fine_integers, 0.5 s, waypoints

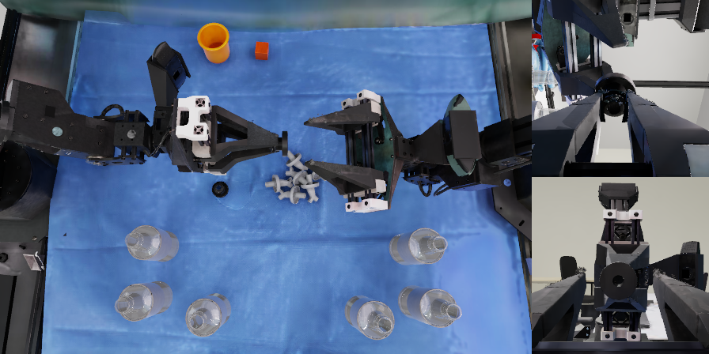R 5 -38 254, 0 85 53, 100 0 1, 45. L 5 18 254, -1 -100 0, 1 0 100, 13. Camera -142 5 680, 24 4 -97, 1 -100 -4
464,-3841,25392,-7797,-7913,-14284,4477,515,1776,25357,15702,34,-119,1302

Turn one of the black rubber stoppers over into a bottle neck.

444,-504,25211,-7810,-7868,-14161,4434,494,1767,25357,15681,36,-99,0
